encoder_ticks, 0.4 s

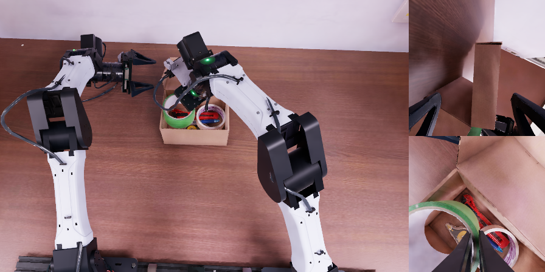R joints 31 130 114 -49 -6 -14, 454 54 122, 30 32 -90, 73 -68 1, 10. L joints 8 155 131 -49 71 -40, 560 182 85, 24 -92 -30, 45 -17 88, 80. Camera -4 -18 802, 45 3 -89, 5 -100 0
2401,3527,3347,1493,1980,1890,10,2144,3815,3533,1487,2860,1595,80

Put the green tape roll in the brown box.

2404,3562,3292,1540,1984,1892,0,2144,3815,3533,1487,2860,1595,80
